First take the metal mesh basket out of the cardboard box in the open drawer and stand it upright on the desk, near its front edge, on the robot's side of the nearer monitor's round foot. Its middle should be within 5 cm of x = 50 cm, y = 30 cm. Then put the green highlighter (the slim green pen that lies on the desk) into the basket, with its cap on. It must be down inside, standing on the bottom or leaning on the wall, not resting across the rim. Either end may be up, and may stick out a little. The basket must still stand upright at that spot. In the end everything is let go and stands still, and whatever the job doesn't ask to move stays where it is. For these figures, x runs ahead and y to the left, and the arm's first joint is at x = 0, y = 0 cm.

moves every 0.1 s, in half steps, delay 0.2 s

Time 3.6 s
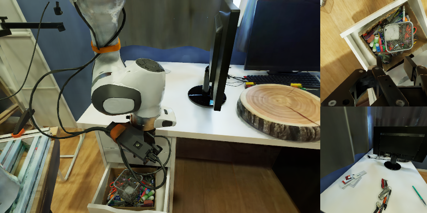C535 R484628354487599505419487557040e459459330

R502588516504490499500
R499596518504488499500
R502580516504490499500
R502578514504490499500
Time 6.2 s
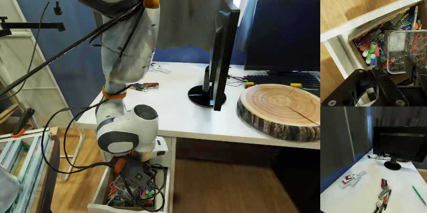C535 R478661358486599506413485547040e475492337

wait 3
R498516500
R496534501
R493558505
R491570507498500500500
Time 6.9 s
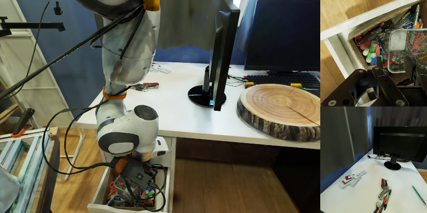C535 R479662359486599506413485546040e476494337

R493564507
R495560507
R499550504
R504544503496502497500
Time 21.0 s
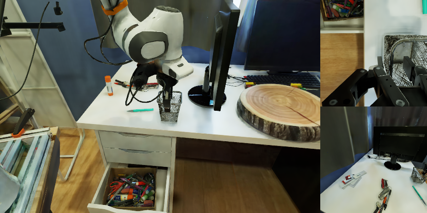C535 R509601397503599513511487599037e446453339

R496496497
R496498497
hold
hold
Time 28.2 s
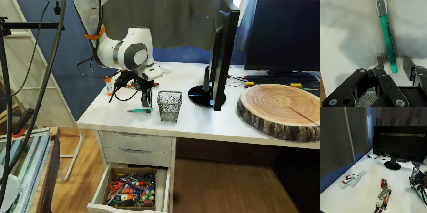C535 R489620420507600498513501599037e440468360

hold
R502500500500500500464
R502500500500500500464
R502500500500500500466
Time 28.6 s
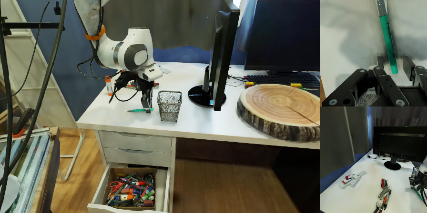C535 R489621420507600499513500599034e440468361

R500500500500500500476
R500500500500500502485
R500500500500500502491
R500500500500500502491
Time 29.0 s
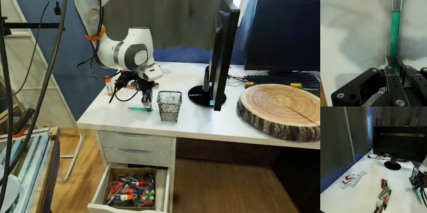C535 R489621420507600499513500599009e441469361

R498500500500500502491
R496476499
R496452499500500500491
R494414497496502489491
R493380493491506480491
R486364486486510470491
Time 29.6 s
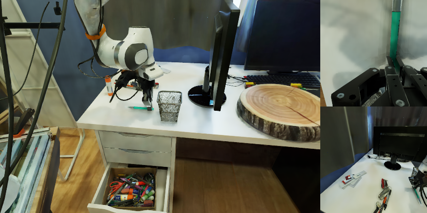C535 R491618422509600500513499599009e438466360

R477362480483514463491
R474368474482516459491
R475378468482518457491
R481384467482518457491
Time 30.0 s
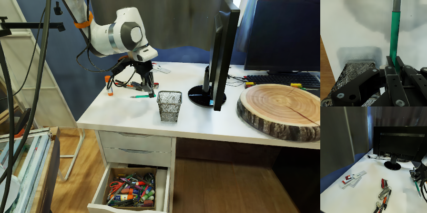C535 R493602424526596493517502599009e427460360

R487388466484520457491
R493390465484520457491
R499394465484518457491
R512400463485518455491
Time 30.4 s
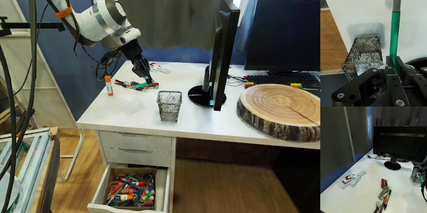C535 R492583423551584481527505596009e411453358

R522406463483518455491
R537420455483518455491
R550430451483518455491
R567452445484516457491
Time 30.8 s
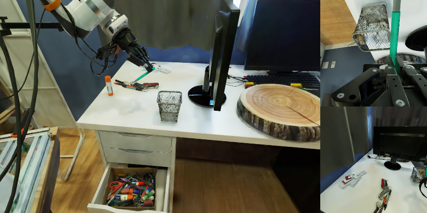C535 R494570420566570472535505594009e404452357

R577468443484514459491
R573482446485512465491
R568492452486512470491
R559496458488510474491
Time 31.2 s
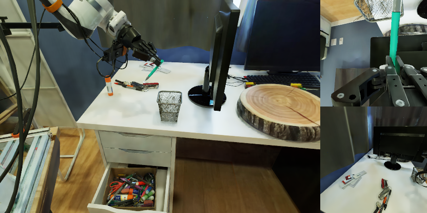C535 R504562413577553463542502591009e401454359

R550498463489508478491
R543500468491506482491
R532500473492506489491
R528500474491506491491
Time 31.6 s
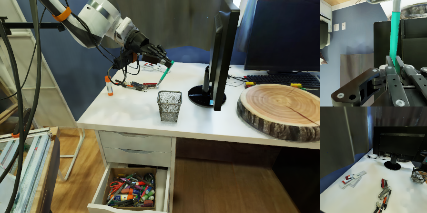C535 R513562407581541458546500589009e400459364

R524500477493506493491
R524502477495506493491
R522502477495504495491
R522504477495504495491
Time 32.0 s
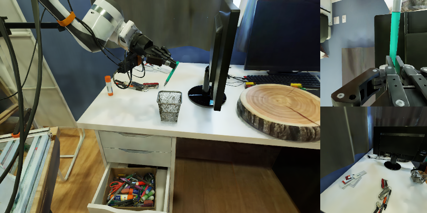C535 R517561405583535456547499588009e399462367

R522504477495504495491
R517504480494504497491
R513504484496504499491
R508504487
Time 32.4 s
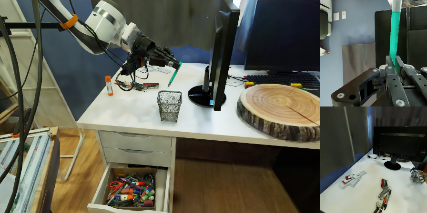C535 R520561403584531455548499588009e400464368

R504504488
R504504486
R504504486
R502504488
R501504490
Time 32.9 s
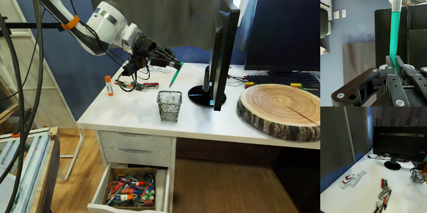C535 R520561403584531455548499588009e400464368

R500504490
R500504490
R500504490
R500504490
R500504490
R499504492
R499506494
R496504497
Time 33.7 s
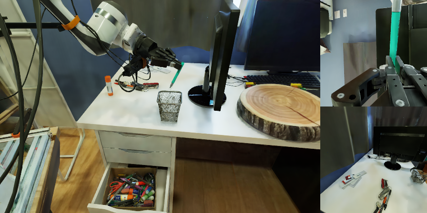C535 R521561402583530454549499587009e400464368

R496504499
hold
hold
R496518501
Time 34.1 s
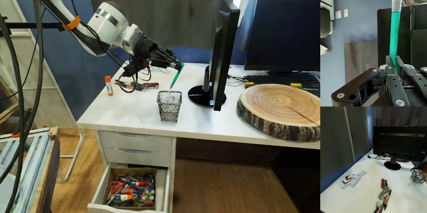C535 R521562402583530453549499587009e401464368

R493536503
R493562505
R493580507
R495594509
R494596511
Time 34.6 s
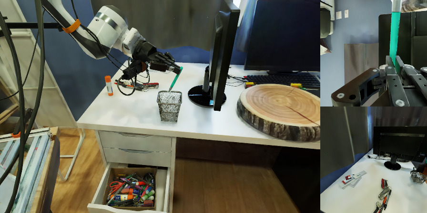C535 R519567401583531453549501587009e401467370

R496586512
R498574512
R500562512
R500554512506502501491
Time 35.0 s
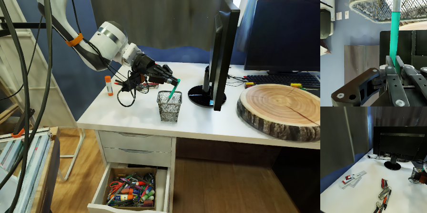C535 R518578401583529453549502587009e402474375

R500546512506502501491
R500536510506502503491
R500532510508502503491
R501530508508502503491
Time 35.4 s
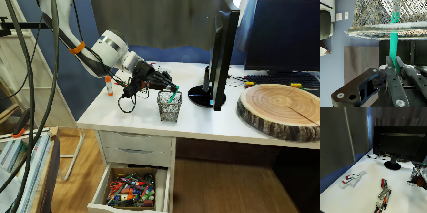C535 R518585402583528453549502587009e402479377

R499530508508502503491
R499532506508502503491
R499534506508502503491
R499528506506502503491
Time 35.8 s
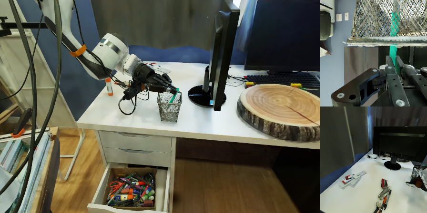C535 R518587402583529453549502587009e402481378

R499522506506502503491
R499516506506502503491
R499514506508502503491
R499512506508502503491
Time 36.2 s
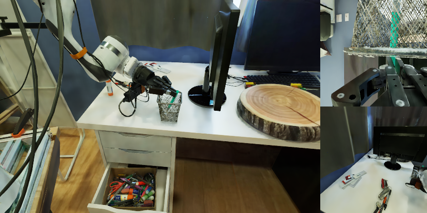C535 R518589402583528453549502587009e402483379

R499512506508502503491
R499512504508502503491
R499512504506502503491
R499510504
R499508504
R500508502
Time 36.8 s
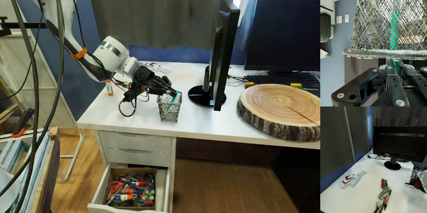C535 R518590403583529453549501587009e403483379

R500508502
R500508502
R500508502
R500508502
R502506502
R502504502
hold
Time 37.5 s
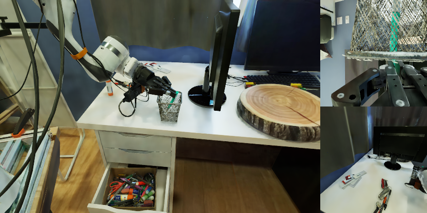C535 R517591403583530452550501587009e403483379

hold
R500498500500500500525
R500498500500500500525
R500498500500500500524
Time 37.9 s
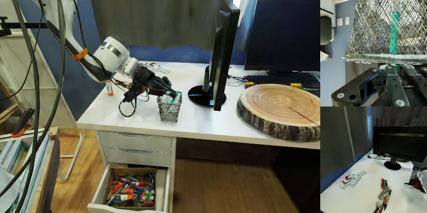C535 R517591403582531453550501587009e403484379

R500498500500500500515
R500498500500500500506
hold
R489482506
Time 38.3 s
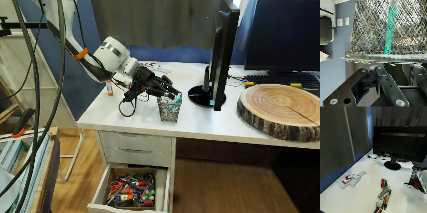C535 R517591403582531453550500587034e403483379

R478466511
R461440520
R446414524
R436398523
